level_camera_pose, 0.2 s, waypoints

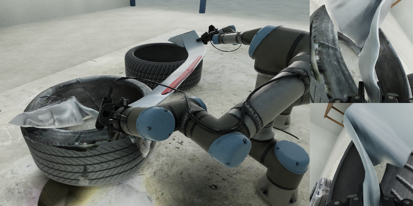R 359 500 1842, -95 27 -17, 14 83 54, 18. L -152 424 614, -53 43 73, 25 -75 62, 21. Camera 788, 0 51 86, 100 0 0
R590625710405527483514583554018 L462606404447543573525425562021

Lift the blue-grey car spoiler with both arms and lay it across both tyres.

R590624710405527483513583555033 L462605403447542573525425562034
